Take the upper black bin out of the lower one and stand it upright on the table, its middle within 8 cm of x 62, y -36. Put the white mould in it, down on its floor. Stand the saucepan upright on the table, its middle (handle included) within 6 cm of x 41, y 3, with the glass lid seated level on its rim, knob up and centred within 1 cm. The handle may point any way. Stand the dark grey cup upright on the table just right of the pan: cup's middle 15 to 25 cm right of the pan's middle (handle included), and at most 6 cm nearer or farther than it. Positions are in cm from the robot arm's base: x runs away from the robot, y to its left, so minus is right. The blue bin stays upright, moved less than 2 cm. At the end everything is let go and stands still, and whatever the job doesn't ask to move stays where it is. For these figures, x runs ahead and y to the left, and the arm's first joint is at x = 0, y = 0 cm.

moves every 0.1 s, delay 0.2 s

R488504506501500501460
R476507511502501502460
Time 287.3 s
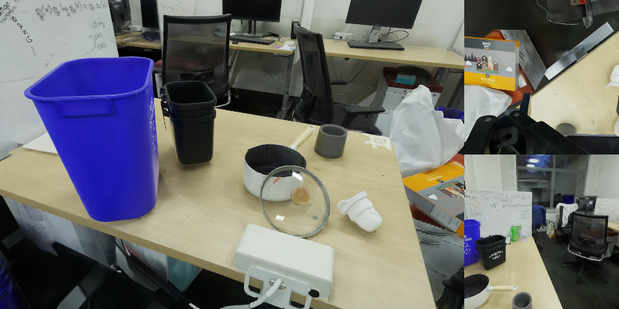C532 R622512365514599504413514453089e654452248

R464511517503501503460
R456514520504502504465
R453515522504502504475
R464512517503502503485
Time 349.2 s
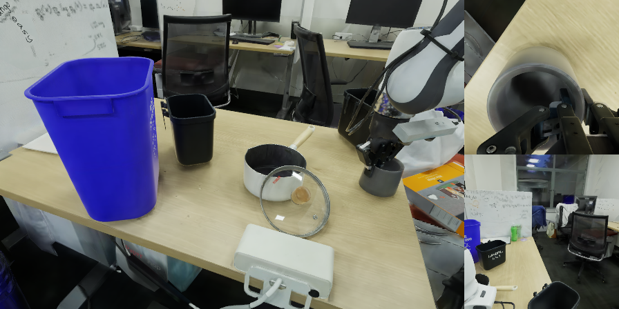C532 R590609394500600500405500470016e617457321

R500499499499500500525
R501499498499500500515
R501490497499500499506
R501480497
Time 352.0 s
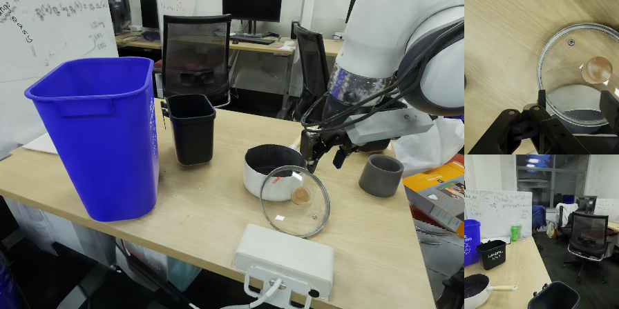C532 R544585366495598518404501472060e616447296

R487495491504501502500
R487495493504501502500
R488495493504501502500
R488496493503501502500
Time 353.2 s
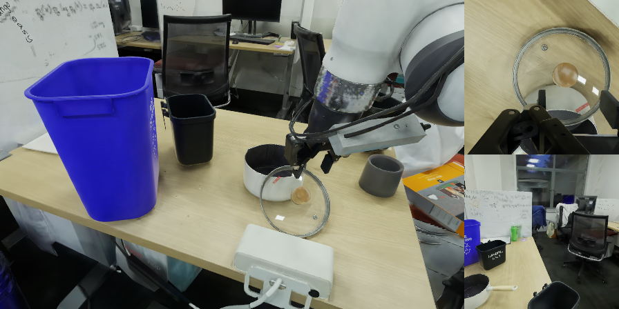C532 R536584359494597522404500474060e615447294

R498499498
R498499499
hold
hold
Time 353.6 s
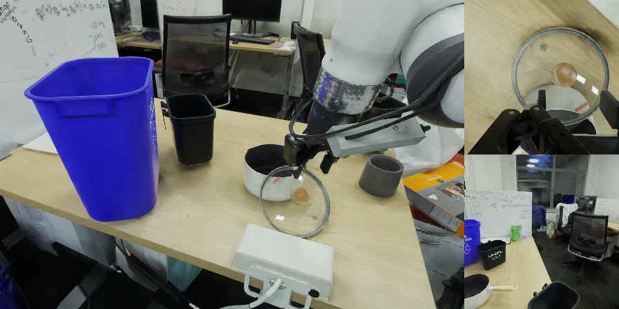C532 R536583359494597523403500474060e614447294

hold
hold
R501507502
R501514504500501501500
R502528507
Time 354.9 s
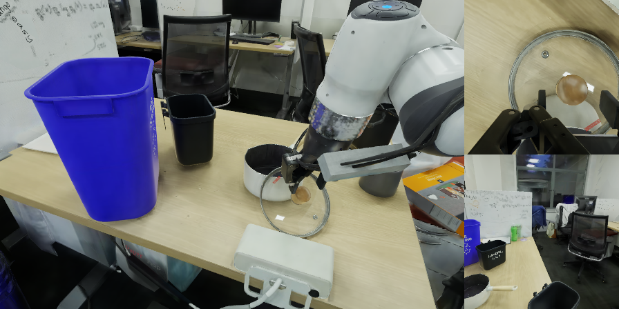C532 R536596362494597524403500477060e608451303

R497517505
R497516505
R497516505
R497515505
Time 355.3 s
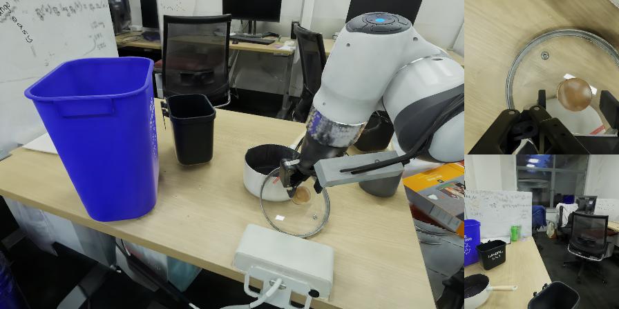C532 R536599363494597524403499477060e606453305

R497513504
R498511503
R498509502
R499507502
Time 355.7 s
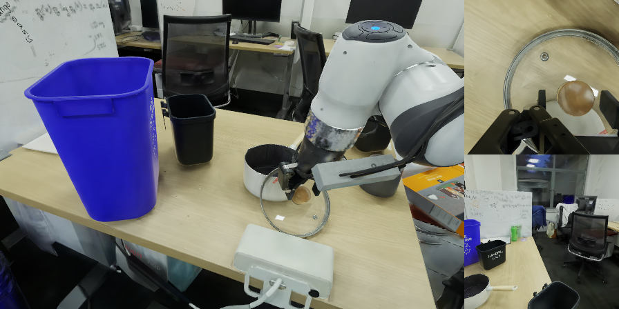C532 R535601363494597524403499477060e604454307

R499507502
R499506502
R499506502
R499505501
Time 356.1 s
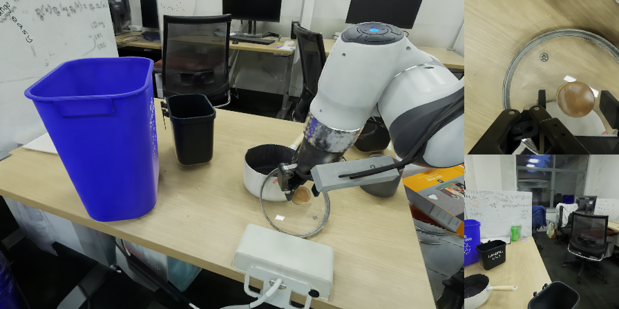C532 R535602364494597524403499477060e603455307

R499503501
hold
hold
hold
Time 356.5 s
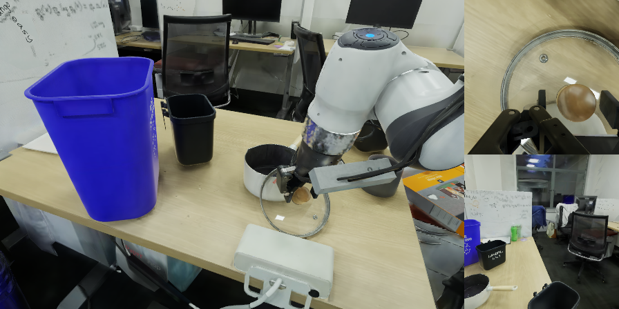C532 R535603364494597523403500477060e602455308

hold
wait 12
R501499499500500500460
R501499499500500500460
R501499499500500500460
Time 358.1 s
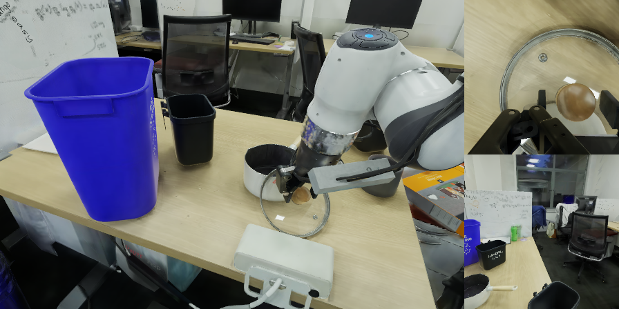C532 R535603364494597523403500477059e602456308

R501499499500500500460
R501500499500500500464
R501500499500500500464
R501500499500500500464
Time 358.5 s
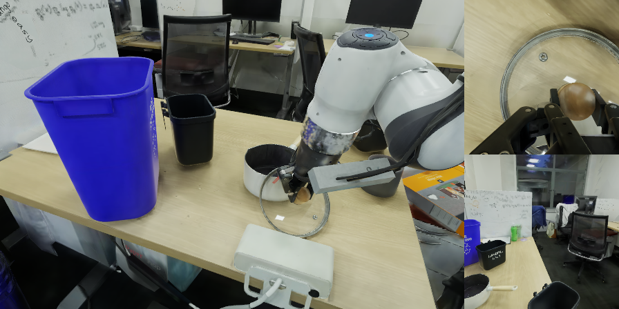C532 R535603364494597523403499477036e602456308

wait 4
R501493499497502499490
R501486500494503499490
R501473500488506498490
R501460502484508497490
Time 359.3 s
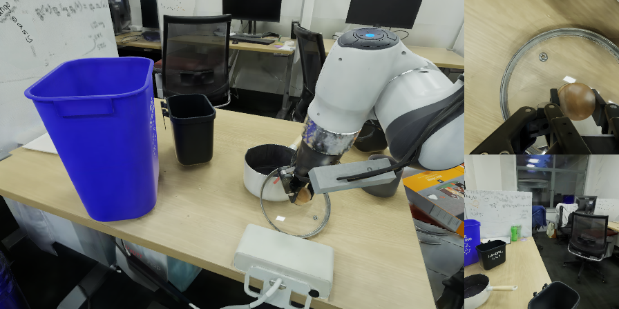C532 R535603364494597522402499478036e603455308

R498455510482510497490
R494455517480511497490
R488467528480512499490
R483480538481512501490
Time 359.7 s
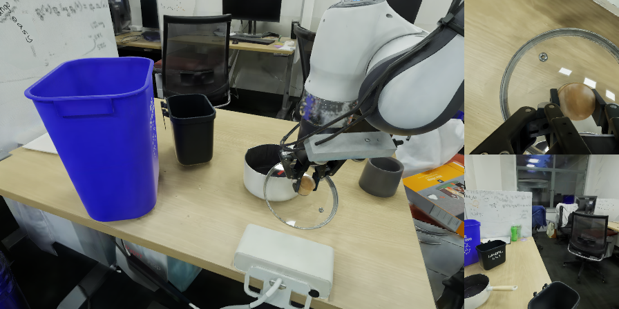C532 R537595364499600508401500490036e608453306

R481492537484510502490
R478502540483510503490
R476506542482511503490
R475507541483510504490
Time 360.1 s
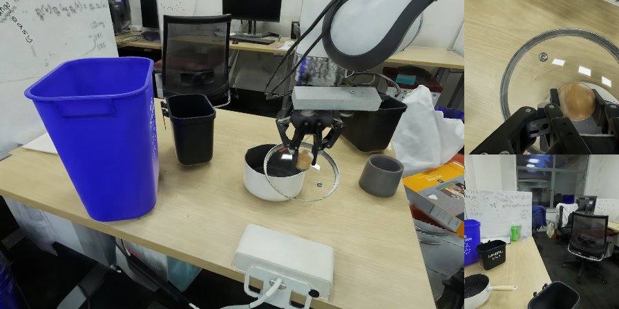C532 R536586373500600495400500504036e609454310

R475506542484510504490
R476505539485509504490
R478504534486508504490
R479503529488507504490
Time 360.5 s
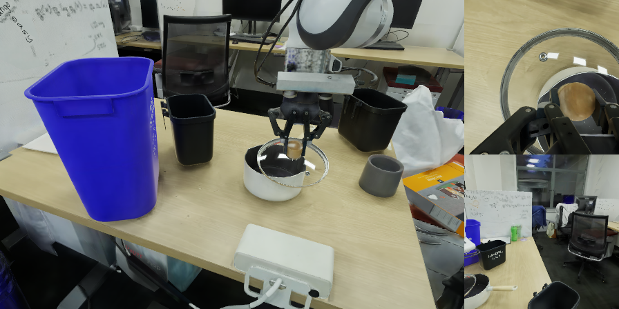C532 R533587384497598483401500516036e606460320

R481502523489505503490
R483502518490505503490
R484502515491504503490
R486502514492504503490
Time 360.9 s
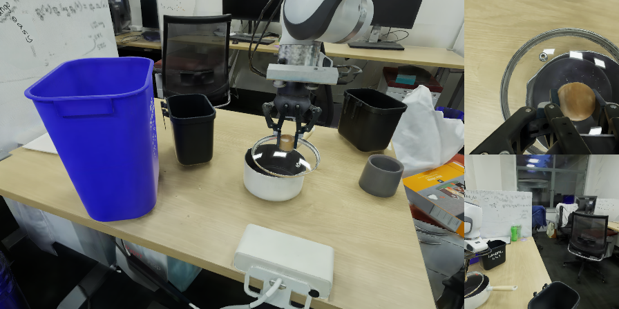C532 R531587392495597476402500522036e604466327

R487502513492504503490
R488501512492504503490
R488501512492505503490
R489501510493504502490
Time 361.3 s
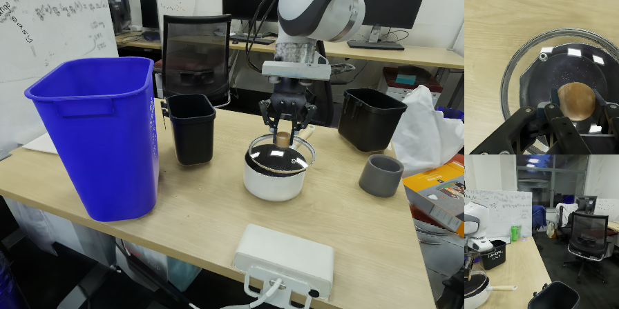C532 R529587395493596472403501525036e603470331

R489502507494503502490
R490502505495502502490
R491502503495502502490
R491502501495501502490
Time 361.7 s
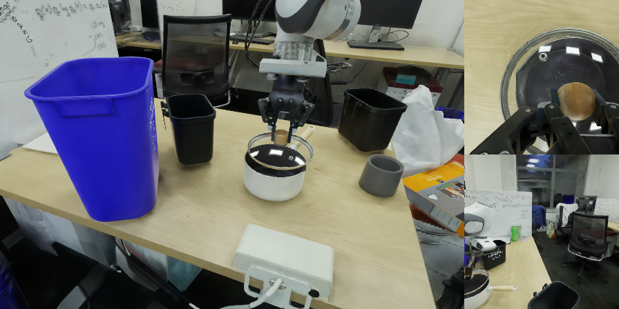C532 R528587397493595470404501527036e602472333

R492501501495501502490
R492501501495501503490
R492502502496501503490
R494501502498500502490
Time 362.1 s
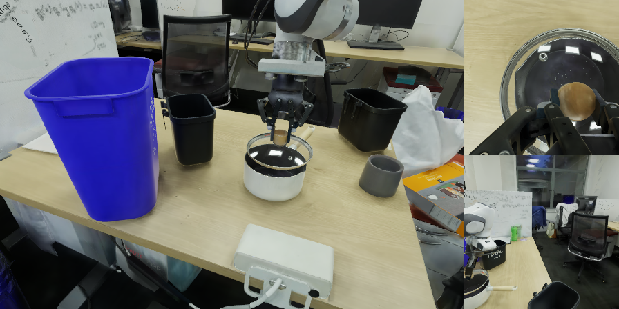C532 R528587397492595469404501528036e602473334

R497501502
hold
hold
R501498499
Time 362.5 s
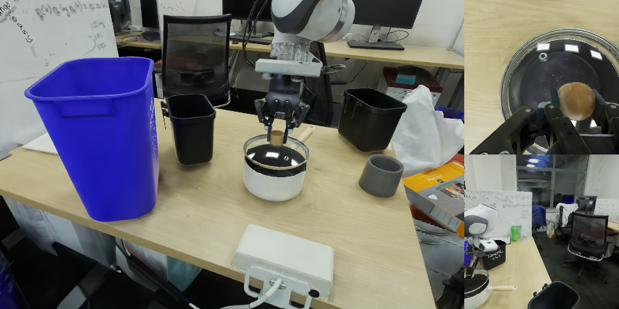C532 R526588398491594467404501529036e601475335

R501498498
R501499498
R501499498
R501499498
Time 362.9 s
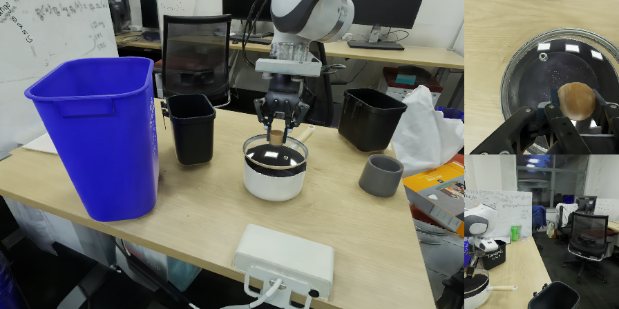C532 R526588398490594467404500529036e601475335

R501499498
R502499498
R502499499
R502499499
R502499499
R502499498
R502499498
R502499498
R501499499
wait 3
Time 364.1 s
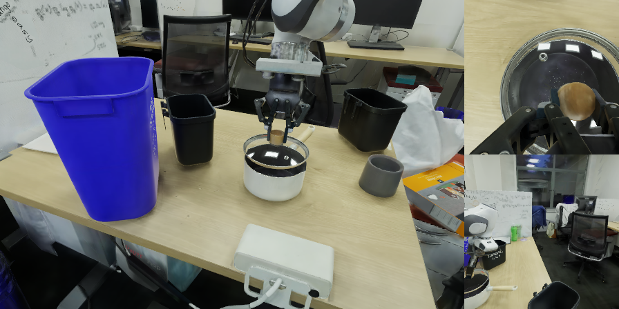C532 R526587398490594466404500528036e602475335

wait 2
R500504501
R500508502
R500510502
R499512503
R498512504
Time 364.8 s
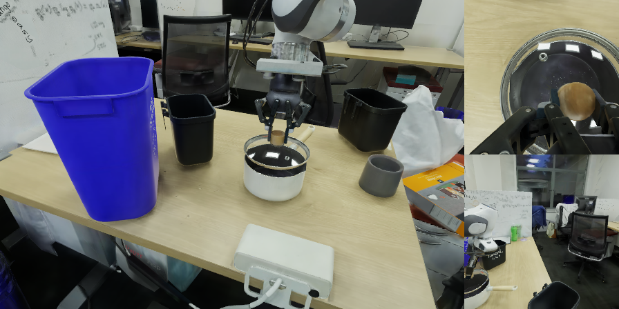C532 R527588397491594466404501528036e602475335

R497513506
R496515507
R496515508
R496513508
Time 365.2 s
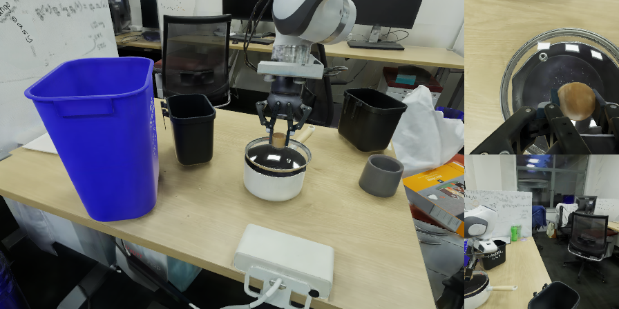C532 R527589396491593465404501528036e602475335

R496511508
R496509508
R496508508
R496507507
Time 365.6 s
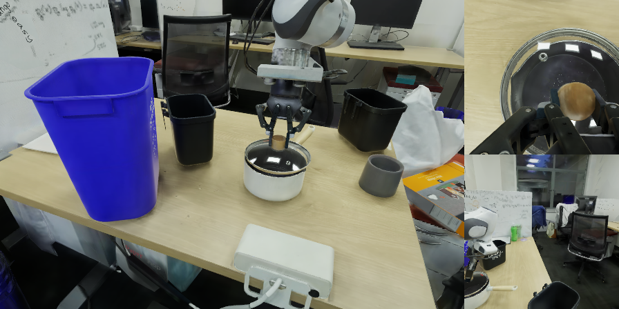C532 R527591397491593465404501528036e602475336

R497505506
R497503505
R498501504
R498499503
